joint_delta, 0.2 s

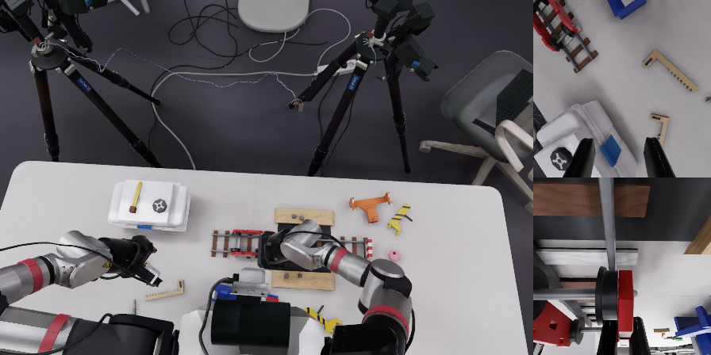R joints -51 -31 63 -77 113 -44 -137, 291 15 51, -2 51 -86, -100 -1 1, 8. L joints -8 106 -35 -124 -90 -25 10, 236 332 214, 15 -29 -94, -78 55 -30, 42. Camera 46 -34 1358, 37 2 -93, 5 -100 -1

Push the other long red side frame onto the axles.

R501499499499503501504516 L528507479492474556550501
